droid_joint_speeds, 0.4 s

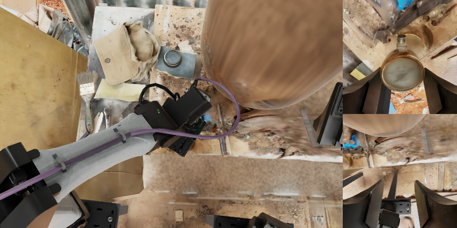R joints -20 65 90 -78 -12 -15, 222 -281 317, 63 -1 -78, -1 -100 0, 49. L joints -46 92 59 -38 -5 -16, 224 5 72, 30 -18 -94, -50 -87 1, 62. Camera 55 1 778, 32 2 -95, 11 -99 1

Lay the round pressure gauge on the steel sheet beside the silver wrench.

[0.00, 0.00, 0.00, 0.00, 0.00, 0.00, 0.43, 0.00, 0.02, 0.01, -0.02, 0.00, 0.00, 0.76]
